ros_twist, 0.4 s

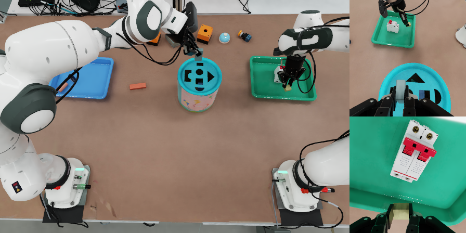R 445 -548 72, -41 -11 -91, 26 -97 0, 29. L 465 -71 308, -8 -62 -78, -99 -1 11, 15. Camera -98 3 1024, 36 2 -93, 1 -100 -2

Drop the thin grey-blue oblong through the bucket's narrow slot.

right_twist: {linear: {x: 0.000, y: 0.000, z: 0.000}, angular: {x: 0.00, y: 0.00, z: 0.00}}
right_gripper: {position: 0.000}
left_twist: {linear: {x: 0.005, y: -0.010, z: -0.060}, angular: {x: 0.00, y: -0.12, z: -0.10}}
left_gripper: {position: 0.000}
